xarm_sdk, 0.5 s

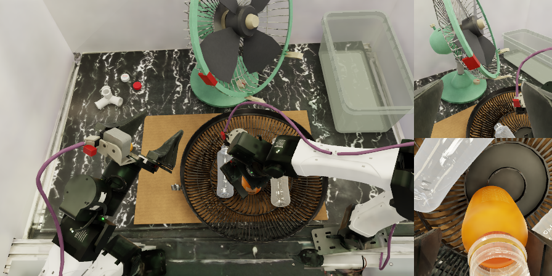R 175 -57 78, 35 23 -91, 54 -84 -1, 87. L 199 150 378, 76 -59 28, -61 -79 0, 87. Camera -171 63 942, 50 -1 -86, -11 -99 -5
right.set_servo_cartesian([175.4, -56.9, 78.3, -179.2, -24.6, 32.2])
right.set_gripper_position(850)
left.set_servo_cartesian([198.6, 149.6, 378.0, 0.8, -73.8, 141.5])
left.set_gripper_position(850)

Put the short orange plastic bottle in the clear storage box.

right.set_servo_cartesian([182.5, -62.2, 75.5, -180.2, -25.5, 30.9])
right.set_gripper_position(175)
left.set_servo_cartesian([198.8, 149.7, 377.7, 0.8, -73.8, 141.5])
